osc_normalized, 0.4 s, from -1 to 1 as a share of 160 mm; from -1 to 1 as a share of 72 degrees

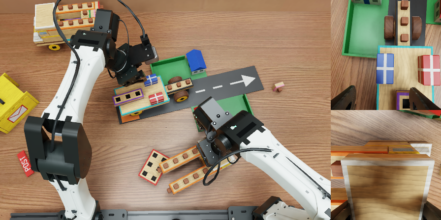R 186 -109 114, 3 2 -100, 43 -90 0, 63. L 420 102 159, 15 -49 -86, -95 -30 0, 54. Camera 31 40 899, 34 -1 -94, -2 -100 0

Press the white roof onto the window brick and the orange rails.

[0.000, 0.001, -0.005, 0.000, 0.000, 0.000, 0.54, 0.000, 0.000, 0.000, 0.000, 0.000, 0.000, -0.16]
